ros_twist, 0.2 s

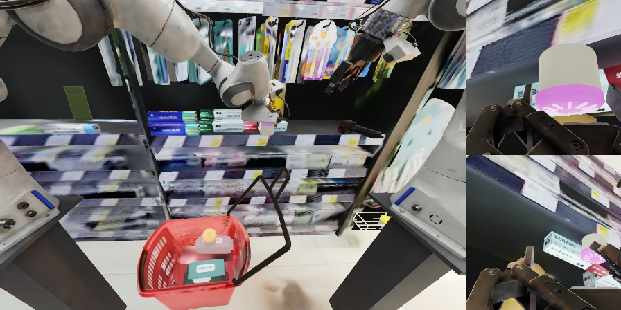R 279 -380 214, 41 19 -89, -54 84 -7, 87. L 405 -185 49, 53 -35 -77, 50 87 -6, 81. Camera -306 2 268, 88 -3 -48, -2 -100 1

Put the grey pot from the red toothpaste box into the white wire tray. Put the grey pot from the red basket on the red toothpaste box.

right_twist: {linear: {x: 0.002, y: -0.003, z: -0.002}, angular: {x: -0.02, y: 0.00, z: -0.01}}
right_gripper: {position: 0.088}
left_twist: {linear: {x: -0.057, y: 0.041, z: 0.093}, angular: {x: 0.00, y: 0.00, z: 0.00}}
left_gripper: {position: 0.080}
